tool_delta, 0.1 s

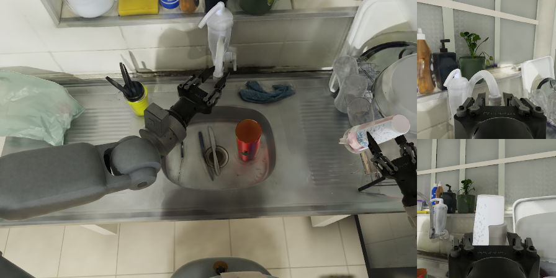R 439 694 336, -36 -15 92, 93 0 36, 64. L 29 585 439, 58 11 81, 81 0 -58, 34. Camera 955, 0 91 41, 100 0 0

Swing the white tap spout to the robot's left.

R500496500501500500491 L500498499500500500499
